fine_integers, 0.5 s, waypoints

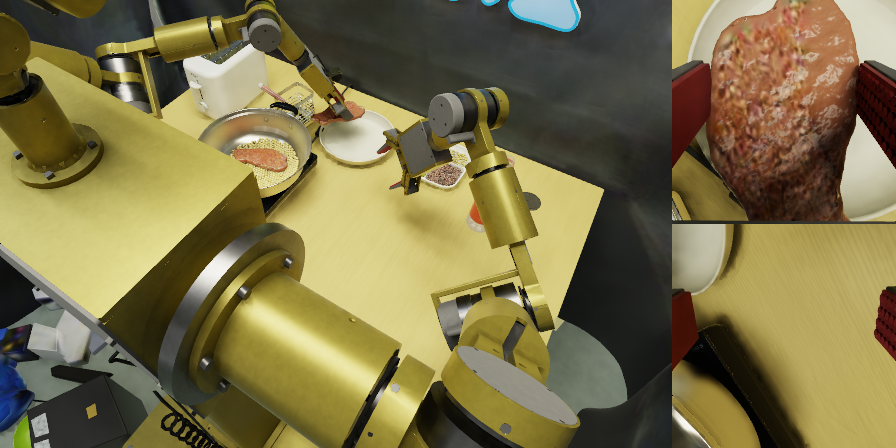R 543 -67 131, 16 52 -84, -48 -70 -52, 77. L 695 148 104, 41 -34 -85, -63 -77 0, 64. Camera -91 -343 863, 49 32 -81, 55 -84 0
54256,-6731,13133,-24719,7004,-189,7712,69505,14771,10383,26849,-9568,7702,6390

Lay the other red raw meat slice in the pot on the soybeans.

54126,-6800,12864,-24719,6912,-131,7838,67924,15427,15236,24054,-13858,6938,5780
